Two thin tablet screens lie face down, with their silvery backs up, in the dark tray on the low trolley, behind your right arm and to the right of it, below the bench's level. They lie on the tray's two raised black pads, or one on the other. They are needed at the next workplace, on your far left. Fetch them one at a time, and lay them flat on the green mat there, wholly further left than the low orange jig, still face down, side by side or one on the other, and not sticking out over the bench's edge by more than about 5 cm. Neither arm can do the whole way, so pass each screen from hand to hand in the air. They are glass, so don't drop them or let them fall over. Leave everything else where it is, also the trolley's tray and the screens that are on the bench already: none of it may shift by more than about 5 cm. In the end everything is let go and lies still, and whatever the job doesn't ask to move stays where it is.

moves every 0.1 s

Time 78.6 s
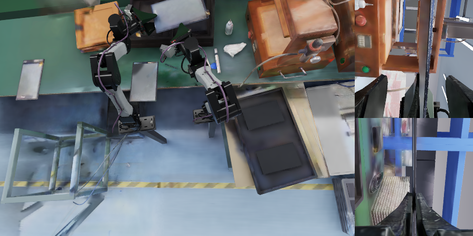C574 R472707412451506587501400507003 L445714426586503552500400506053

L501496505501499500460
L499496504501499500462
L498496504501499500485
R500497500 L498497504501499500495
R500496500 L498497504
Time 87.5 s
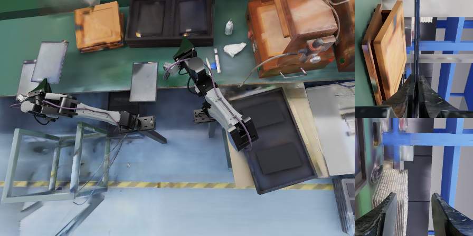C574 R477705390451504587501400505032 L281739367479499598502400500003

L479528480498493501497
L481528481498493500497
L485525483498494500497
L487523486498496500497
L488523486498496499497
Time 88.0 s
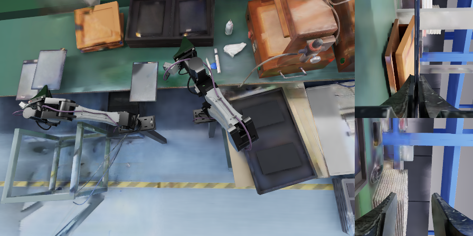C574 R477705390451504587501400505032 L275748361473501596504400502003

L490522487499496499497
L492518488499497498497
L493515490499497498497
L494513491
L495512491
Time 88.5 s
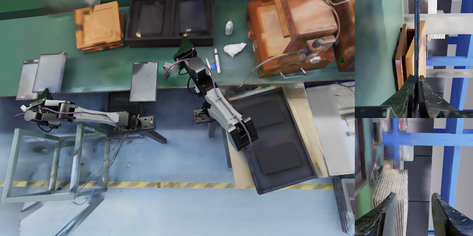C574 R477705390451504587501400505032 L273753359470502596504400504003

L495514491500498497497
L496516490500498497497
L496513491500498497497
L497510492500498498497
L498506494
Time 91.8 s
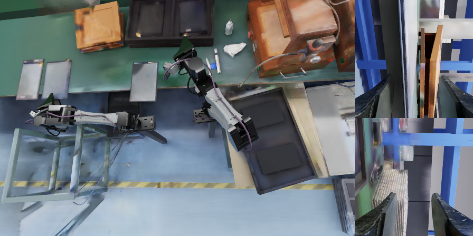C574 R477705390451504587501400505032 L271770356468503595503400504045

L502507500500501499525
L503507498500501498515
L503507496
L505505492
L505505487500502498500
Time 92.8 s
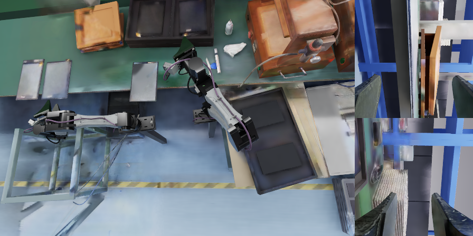C574 R477705390451504587501400505032 L270770343465502594503400504065

L515485482500504497500
L518473484500504497500
L518466487500504498500
L513458487500503501500
L509463493499503503500
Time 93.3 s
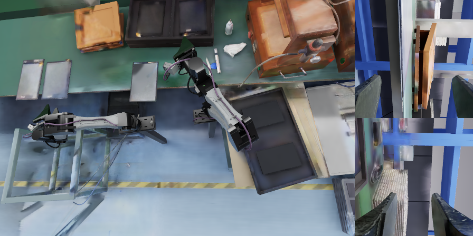C574 R477705390451504587501400505032 L272766336465503593501400503065

L509475498499504501500
L510485502500504499500
L510488502500504498500
L510488502500504498500
L510488502500504498500
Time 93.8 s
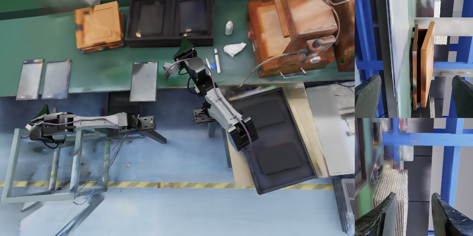C574 R477705390451504587501400505032 L273764335465503594502400504065

L507487502500503499500
L504488501
L502493501
hold
L501503501
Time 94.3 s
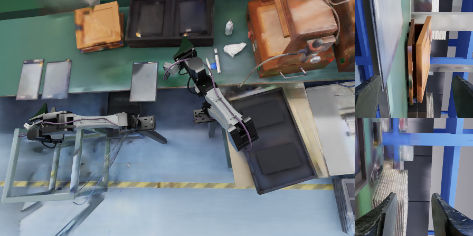C574 R477705390451504587501400505032 L275760336468503595502400504065

L500503501
L500502501
L500502500
L499502500
hold
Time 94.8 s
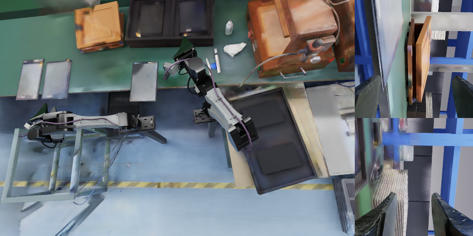C574 R477705390451504587501400505032 L275760336468503595501400504065

hold
hold
hold
hold
hold
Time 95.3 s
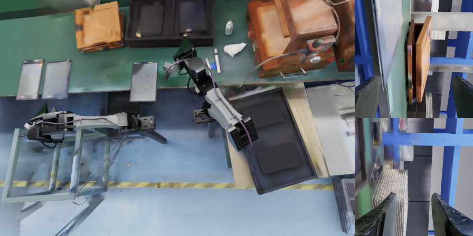C574 R477705390451504587501400505032 L275760336468503595501400504065

hold
hold
hold
hold
hold
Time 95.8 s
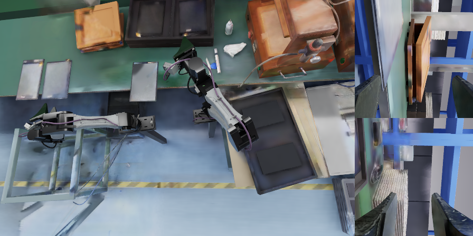C574 R477705390451504587501400505032 L275760336468503595501400504065

done
